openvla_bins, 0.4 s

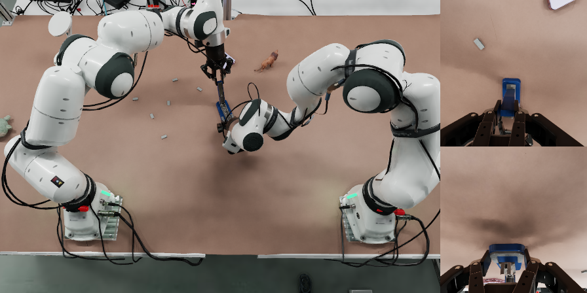R 39 -114 1287, -19 -27 94, -95 29 -11, 58. L -4 -276 1245, 12 72 69, 94 -29 15, 25. Camera 1137, -1 -42 -91

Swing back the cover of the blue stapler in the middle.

128 128 128 128 128 129 51 128 128 128 128 128 128 0
